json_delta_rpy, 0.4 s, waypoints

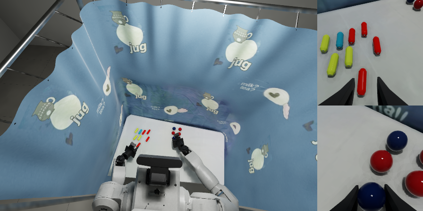R 491 -129 23, 69 38 -62, 49 -87 1, 34. L 368 200 83, 72 -43 -55, -52 -86 0, 30. Camera 53 12 1400, 49 2 -87, 9 -100 2

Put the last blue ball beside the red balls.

{"right": {"position": {"x": -1.8, "y": 2.4, "z": -0.4}, "rotation": {"roll": 0.1, "pitch": 0.0, "yaw": -0.2}, "grip": 0.52}, "left": {"position": {"x": 0.1, "y": -0.8, "z": -0.9}, "rotation": {"roll": -0.2, "pitch": 0.6, "yaw": 0.2}, "grip": 0.35}}
